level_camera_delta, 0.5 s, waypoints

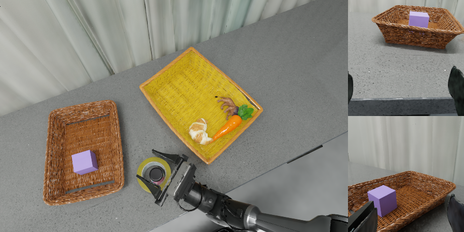R -71 607 129, -86 1 50, 50 -1 86, 69. L -226 691 -157, -35 13 93, 93 -2 36, 98. Camera 760, 0 91 41, 100 0 0

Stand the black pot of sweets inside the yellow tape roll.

R498489499501500501502 L500500500500500500500
